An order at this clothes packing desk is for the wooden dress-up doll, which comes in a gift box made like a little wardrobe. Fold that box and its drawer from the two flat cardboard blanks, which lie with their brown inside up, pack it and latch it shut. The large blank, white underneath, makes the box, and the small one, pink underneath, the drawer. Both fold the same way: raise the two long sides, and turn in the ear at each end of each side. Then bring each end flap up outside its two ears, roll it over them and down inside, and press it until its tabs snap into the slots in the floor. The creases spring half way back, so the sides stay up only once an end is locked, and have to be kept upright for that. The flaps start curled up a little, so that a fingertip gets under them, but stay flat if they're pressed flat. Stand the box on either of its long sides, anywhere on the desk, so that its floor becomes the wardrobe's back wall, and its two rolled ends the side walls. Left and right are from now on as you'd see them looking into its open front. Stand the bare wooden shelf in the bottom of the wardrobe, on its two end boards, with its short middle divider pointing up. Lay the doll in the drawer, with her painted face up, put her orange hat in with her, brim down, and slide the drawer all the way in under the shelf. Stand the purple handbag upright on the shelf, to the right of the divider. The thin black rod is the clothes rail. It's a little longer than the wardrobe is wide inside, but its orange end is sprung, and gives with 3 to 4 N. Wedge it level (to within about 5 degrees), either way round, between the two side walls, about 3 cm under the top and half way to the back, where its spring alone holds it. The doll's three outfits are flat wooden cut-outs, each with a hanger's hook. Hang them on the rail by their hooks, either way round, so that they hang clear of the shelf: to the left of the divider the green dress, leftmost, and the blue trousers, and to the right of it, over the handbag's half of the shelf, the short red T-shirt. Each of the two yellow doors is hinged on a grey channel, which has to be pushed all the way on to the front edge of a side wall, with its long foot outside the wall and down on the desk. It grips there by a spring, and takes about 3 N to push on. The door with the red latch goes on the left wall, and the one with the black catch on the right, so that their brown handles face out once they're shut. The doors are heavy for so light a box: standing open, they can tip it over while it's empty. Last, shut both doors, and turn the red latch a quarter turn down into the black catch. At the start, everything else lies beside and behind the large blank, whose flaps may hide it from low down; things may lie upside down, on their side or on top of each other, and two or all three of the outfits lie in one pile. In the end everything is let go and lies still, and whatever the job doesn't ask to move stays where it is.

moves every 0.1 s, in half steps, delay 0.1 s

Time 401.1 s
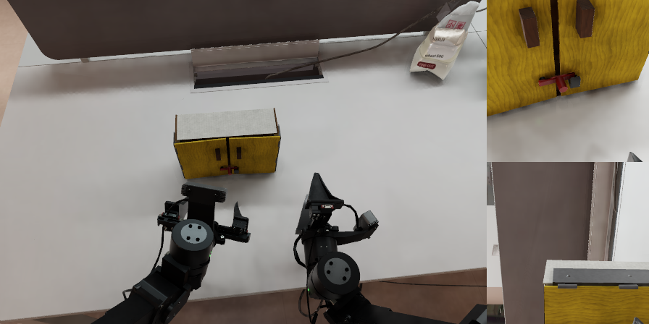C561 R532651321498503600501600497087 L483663322514545588598503483087

L489490490500504500500
L492494492
L494500493
L497502497
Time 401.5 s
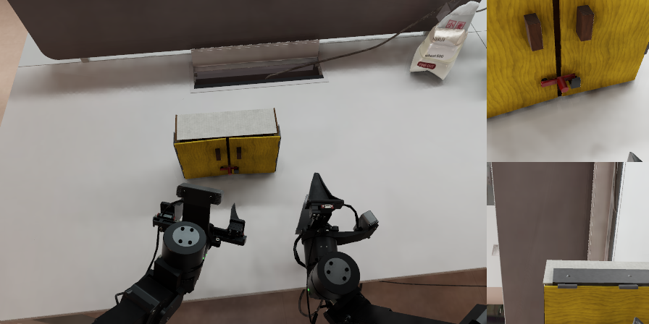C561 R532651321498503600501600497087 L482661321516544588598503481087

L497502497
hold
hold
hold
hold
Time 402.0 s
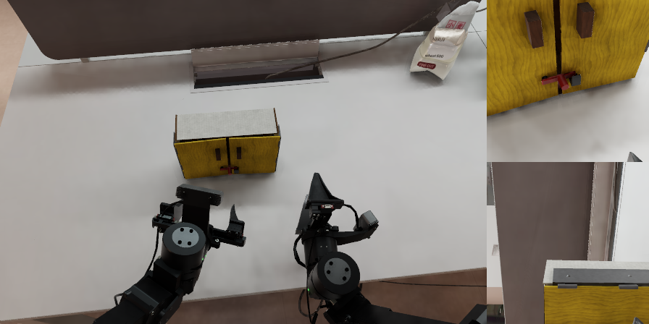C561 R532651321498503600501600497087 L482662321516545588598503481087

hold
hold
hold
hold
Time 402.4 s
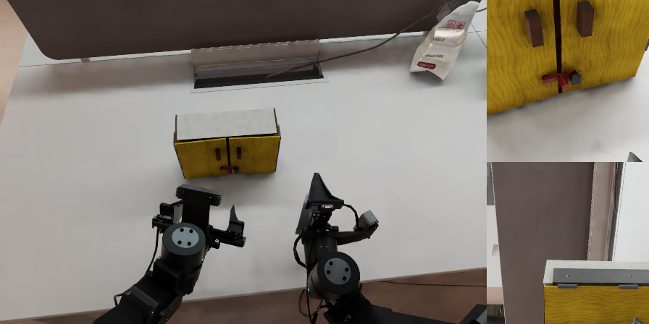C561 R532651321498503600501600497087 L482662321516545588598503481087

hold
hold
hold
hold
